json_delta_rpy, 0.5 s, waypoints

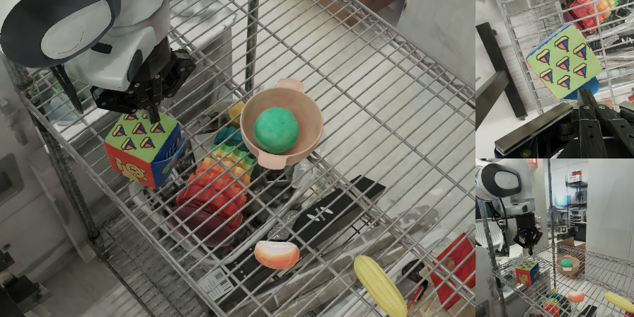R 605 150 144, 3 1 -100, 97 -25 3, 0. Camera 374 -280 842, 33 38 -86, 75 -66 0

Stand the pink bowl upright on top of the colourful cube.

{"arm": {"position": {"x": 5.7, "y": -1.6, "z": -1.7}, "rotation": {"roll": -0.6, "pitch": -0.4, "yaw": 0.3}}}
